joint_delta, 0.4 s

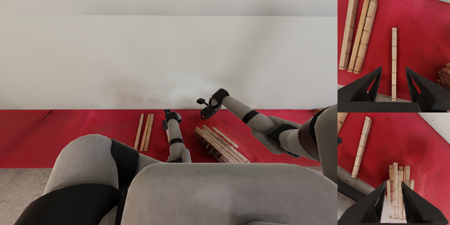R joints -28 32 -31 -93 9 73 -35, 557 -200 259, 19 15 -97, 60 -80 0, 37. L joints 19 -36 -3 -96 -26 64 15, 532 56 174, 40 10 -91, 23 -97 0, 58. Torso joints 108. Base. Camera 65 60 810, 70 0 -72, 0 -100 0

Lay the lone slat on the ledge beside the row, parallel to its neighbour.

R500500500499500500500501 L500500500500500500500501 T472 B500500500
